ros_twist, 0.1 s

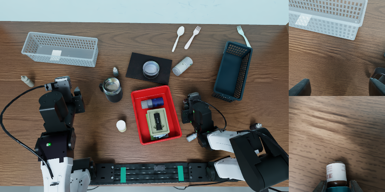R 291 -169 16, 74 15 -65, 20 -98 0, 19. L 269 292 241, 83 15 -53, 17 -99 -1, 50. Camera 4 45 891, 36 -2 -93, -1 -100 2

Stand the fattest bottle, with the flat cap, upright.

right_twist: {linear: {x: 0.012, y: 0.002, z: 0.095}, angular: {x: 0.30, y: 0.10, z: -0.24}}
right_gripper: {position: 0.007}
left_twist: {linear: {x: 0.000, y: 0.000, z: 0.000}, angular: {x: 0.00, y: 0.00, z: 0.00}}
left_gripper: {position: 0.050}
